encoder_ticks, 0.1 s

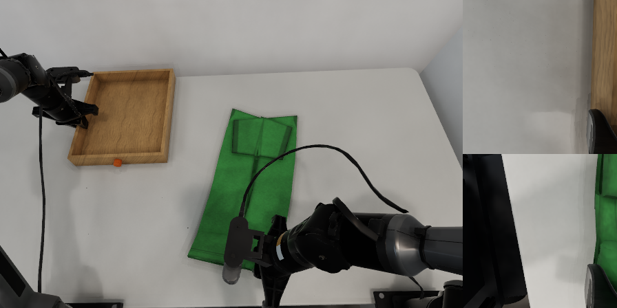R joints 66 90 -36 20 27 -31, 97 -25 59, -1 30 -95, 98 -21 -8, 12. L joints 13 127 -91 -2 46 15, 462 400 29, 18 0 -98, -1 -100 0, 8. Camera 17 6 621, 49 2 -87, -3 -100 -4
2796,3076,1634,2270,2351,1701,12,2200,3492,1009,2027,2574,2219,8

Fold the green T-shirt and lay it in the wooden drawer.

2757,3018,1564,2218,2476,1731,0,2201,3440,1087,2021,2567,2263,0
